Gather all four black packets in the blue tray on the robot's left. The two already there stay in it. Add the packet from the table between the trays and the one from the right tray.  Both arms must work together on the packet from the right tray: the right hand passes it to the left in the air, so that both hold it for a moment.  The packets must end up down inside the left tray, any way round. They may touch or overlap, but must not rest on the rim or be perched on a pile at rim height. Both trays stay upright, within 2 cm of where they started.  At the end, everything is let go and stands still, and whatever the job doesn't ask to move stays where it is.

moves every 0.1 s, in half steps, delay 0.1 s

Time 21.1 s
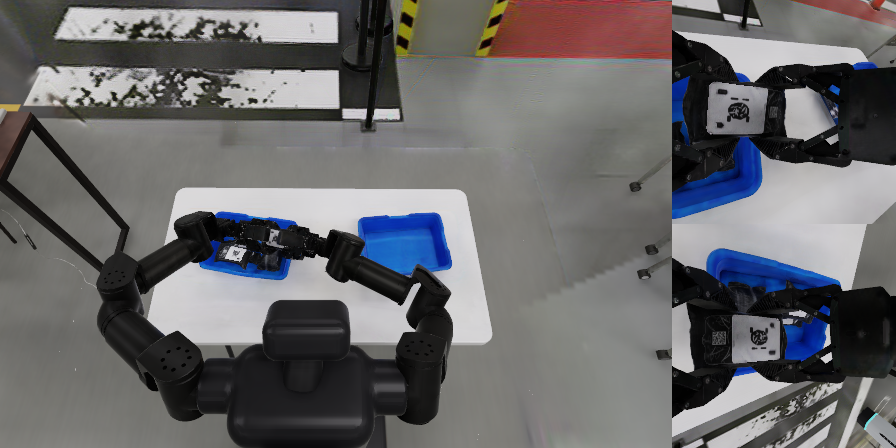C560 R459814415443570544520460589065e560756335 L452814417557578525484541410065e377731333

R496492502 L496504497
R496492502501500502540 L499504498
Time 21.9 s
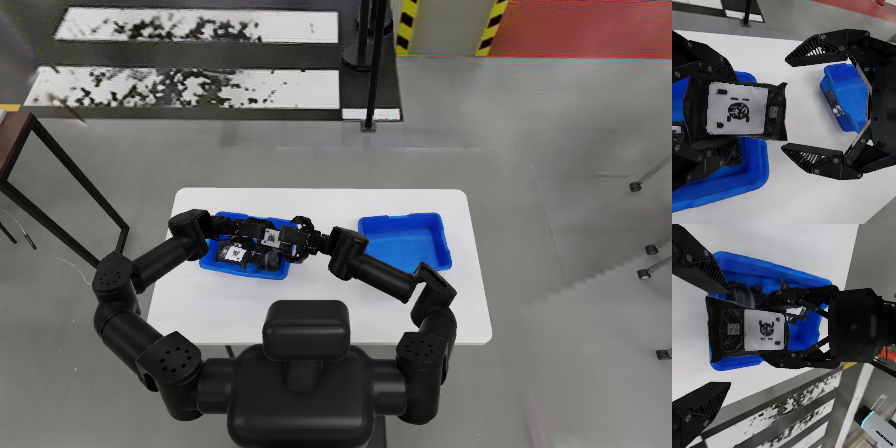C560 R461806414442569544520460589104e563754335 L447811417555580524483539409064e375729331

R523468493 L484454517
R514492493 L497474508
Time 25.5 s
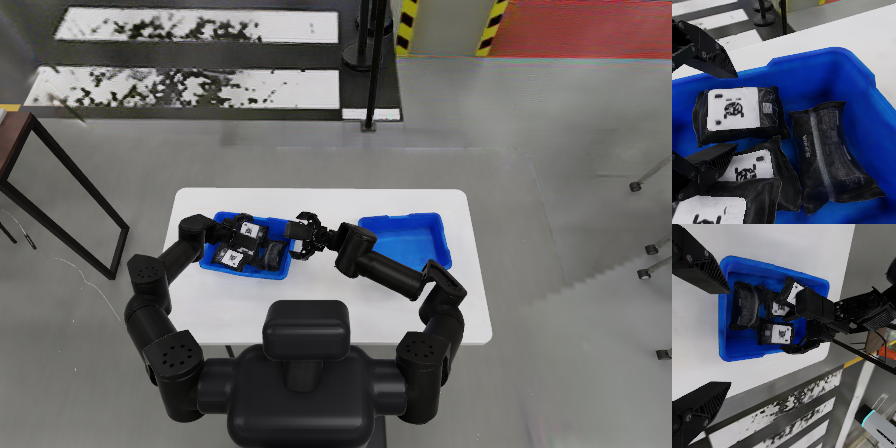C560 R466800413443569544520460589104e568751335 L421839439526584547464554424083e389740338

L493448490
L494420487
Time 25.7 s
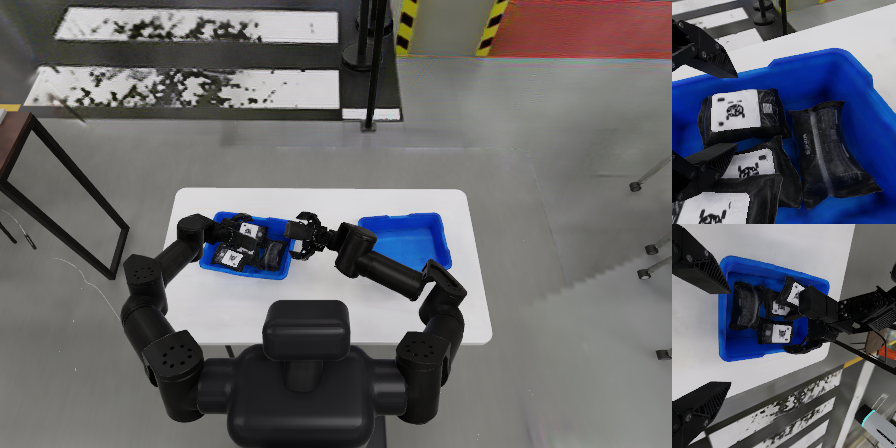C560 R466800413443569544520460589104e568751335 L420836438526585547464553423083e386738337

L497404488
L498406487
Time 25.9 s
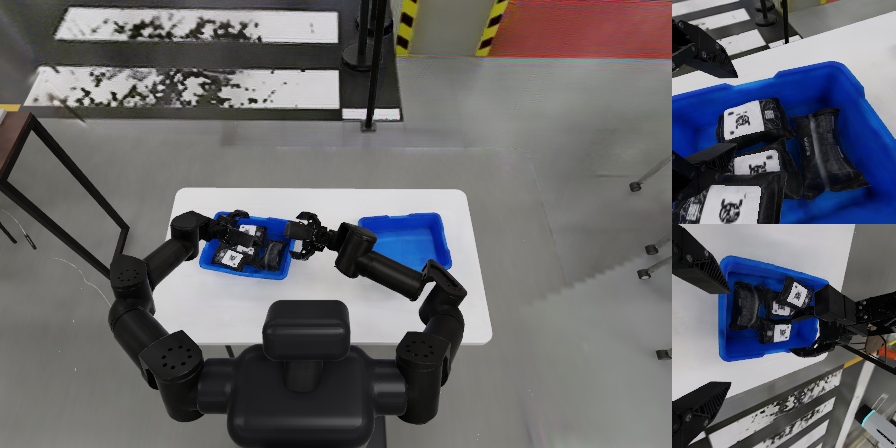C560 R466800413443569544520460589104e568751335 L419827436526585547464553423083e380734334

L499430489
L499454494
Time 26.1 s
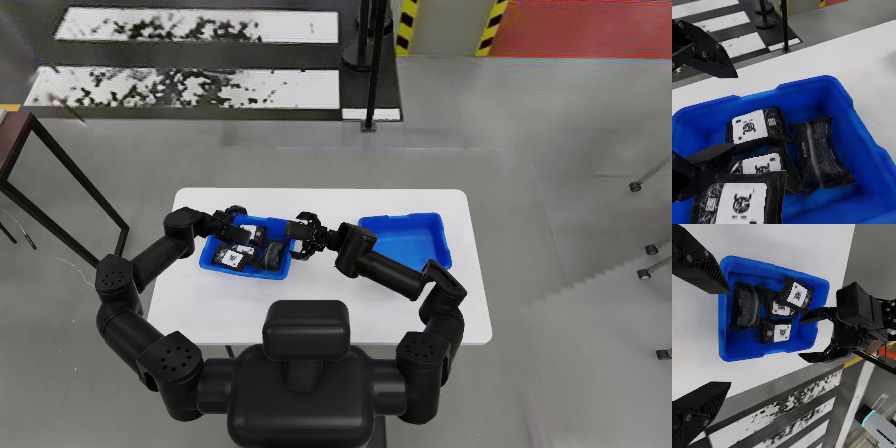C560 R466800413443569544520460589104e568751335 L418819435526584547464553424083e376730332

L502482495e490502489
L500494500e497508493
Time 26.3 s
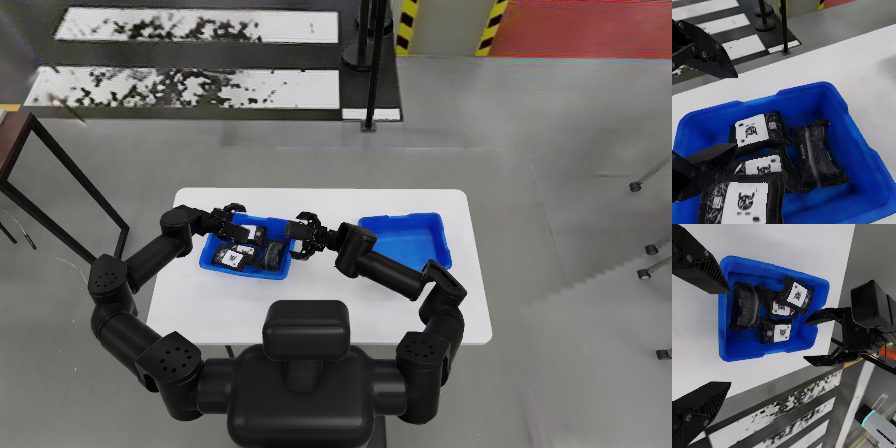C560 R466800413443569544520460589104e568751335 L418815435526584547464554424083e374729330

L500504496
L500504496
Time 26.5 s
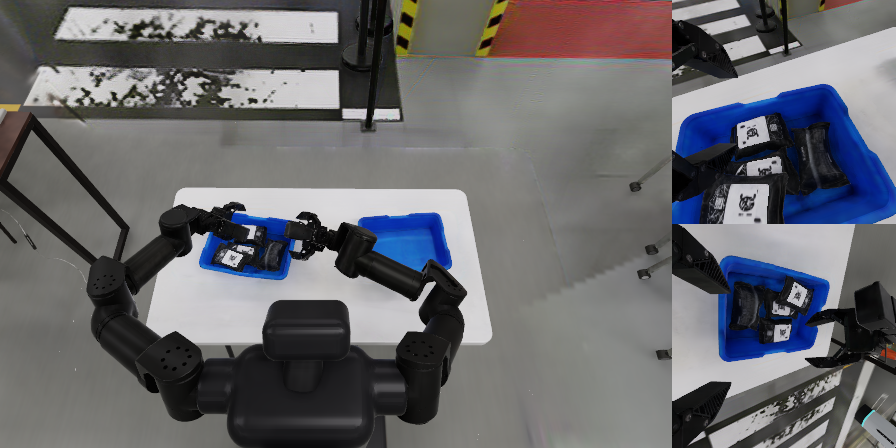C560 R466800413443569544520460589104e568751335 L418814435526584547464554424083e374729330

hold
L499504498
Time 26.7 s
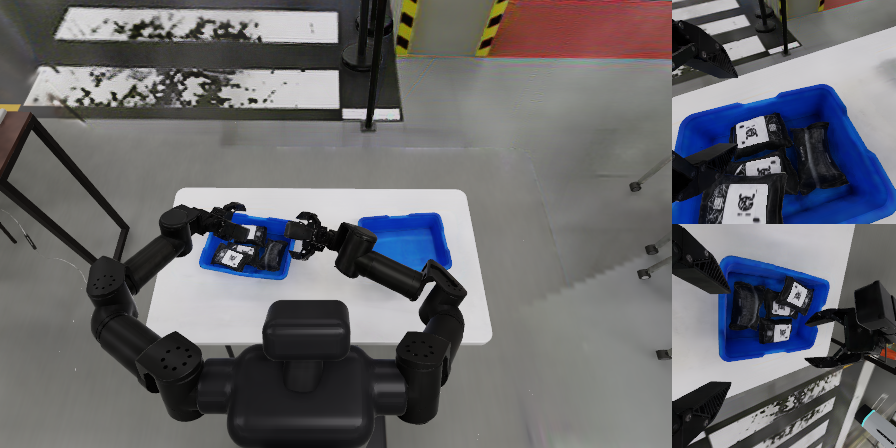C560 R466800413443569544520460589104e568751335 L419814435527584547464554424083e374729330

hold
hold
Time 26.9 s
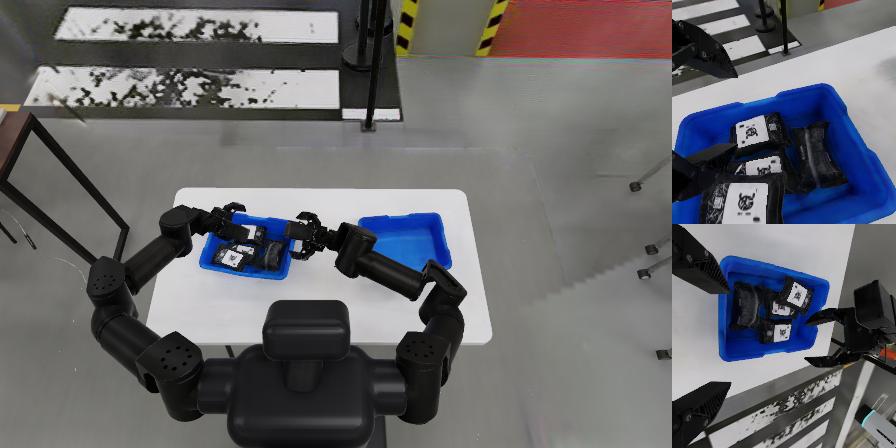C560 R466800413443569544520460589104e568751335 L418814435526584547464554424083e374730330

hold
hold
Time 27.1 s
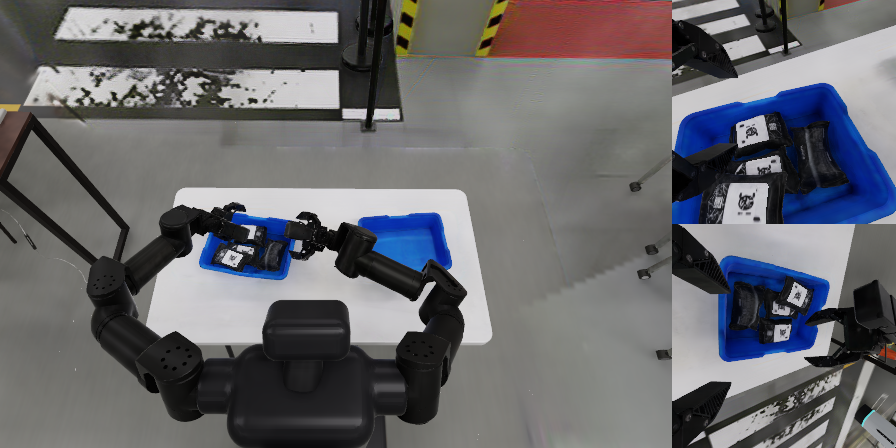C560 R466800413443569544520460589104e568751335 L418814435526584547464554424083e374730330

hold
hold
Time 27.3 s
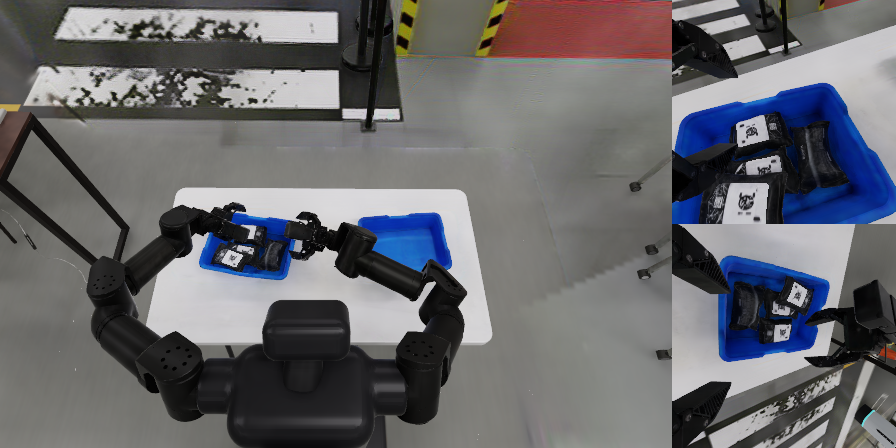C560 R466800413443569544520460589104e568751335 L418814435526584547464554424083e374730330

hold
hold
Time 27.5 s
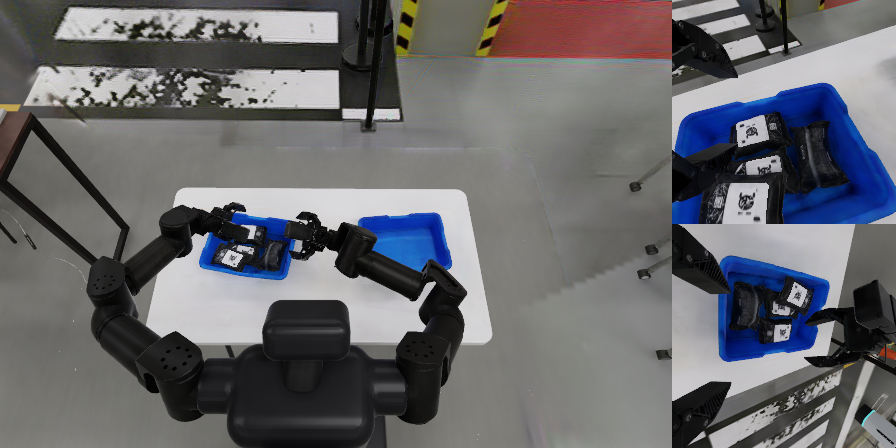C560 R466800413443569544520460589104e568751335 L418814435526584547464554424083e374730330

hold
hold
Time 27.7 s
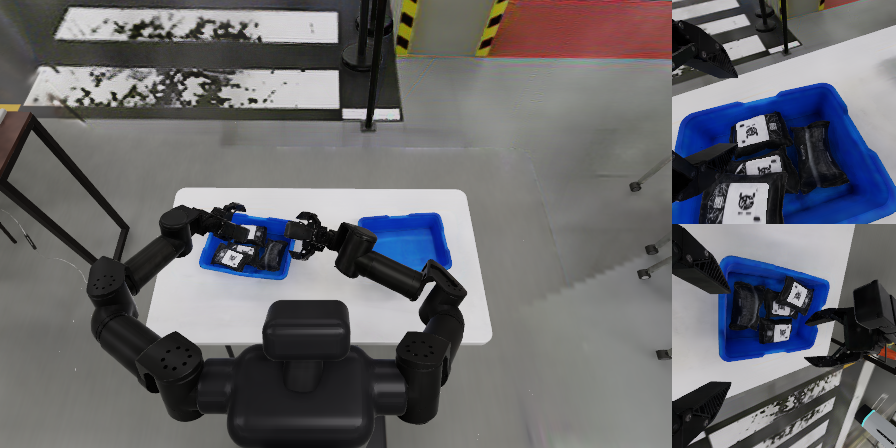C560 R466800413443569544520460589104e568751335 L418814435526584547464554424083e374730330

hold
hold
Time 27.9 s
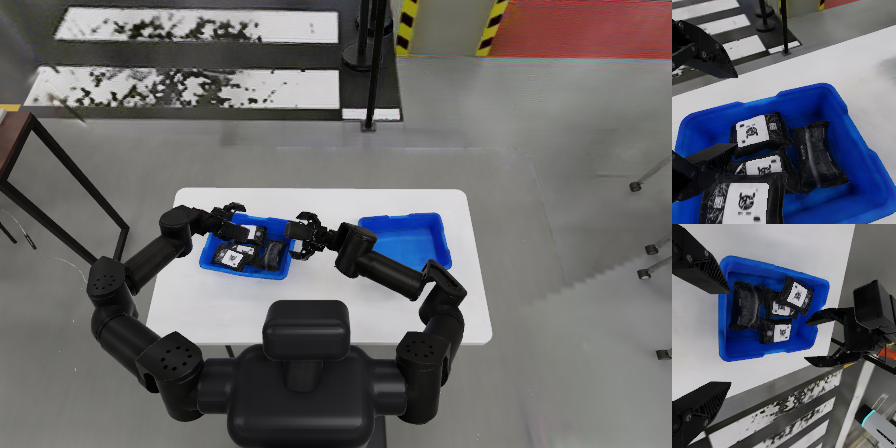C560 R466800413443569544520460589104e568751335 L418814435526584547464554424083e374730330

done
